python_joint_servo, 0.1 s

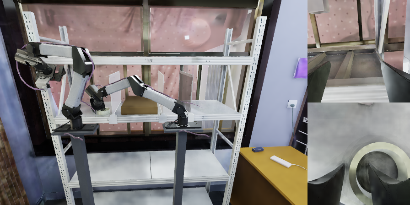R joints 72 158 137 -25 37 30, 282 278 19, 74 35 -58, 44 -90 3, 40. L joints 80 64 70 -78 55 -107, 191 474 320, 83 3 -55, 1 100 7, 87. Camera -778 -92 405, 96 -5 -29, -6 -100 0
right.servo_j([1.257, 2.752, 2.387, -0.434, 0.641, 0.515])
right.gripper.move(0.040)
left.servo_j([1.395, 1.114, 1.225, -1.367, 0.956, -1.860])
left.gripper.move(0.087)

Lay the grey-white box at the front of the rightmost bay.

right.servo_j([1.291, 2.536, 2.211, -0.411, 0.614, 0.477])
left.servo_j([1.308, 1.021, 1.102, -1.199, 0.878, -1.731])
